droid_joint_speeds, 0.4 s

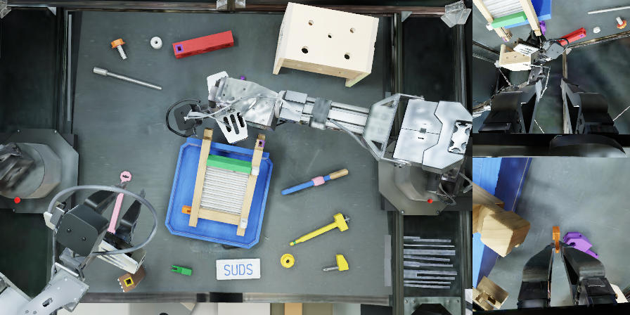R joints -16 32 -12 0 70 -34, 141 -2 55, 0 -1 -100, 95 31 0, 5. L joints -40 -12 17 53 95 -102, -34 160 302, 71 -39 -58, 48 88 -1, 25. Camera -4 -1 859, 5 -2 -100, 1 -100 2

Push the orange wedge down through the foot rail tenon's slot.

[-0.05, -0.15, -0.11, 0.13, 0.29, -0.03, 1.00, 0.20, 0.28, -0.28, 0.05, -0.15, 0.12, 0.60]
